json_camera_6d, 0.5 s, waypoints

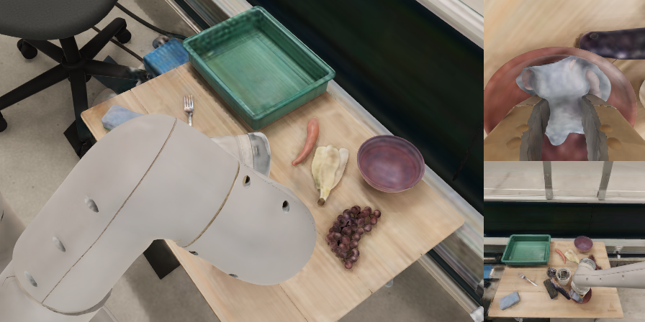R -17 150 1114, 0 56 83, 14 -82 55, 48. Camera 1046, 1 -57 -82
{"arm": {"position": [-0.017, 0.150, 1.114], "rotation": [-0.990, -0.122, 0.076, 0.144, -0.822, 0.551], "gripper": 0.048}}

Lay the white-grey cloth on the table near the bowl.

{"arm": {"position": [-0.008, 0.156, 1.111], "rotation": [-0.989, -0.129, 0.078, 0.150, -0.817, 0.556], "gripper": 0.046}}
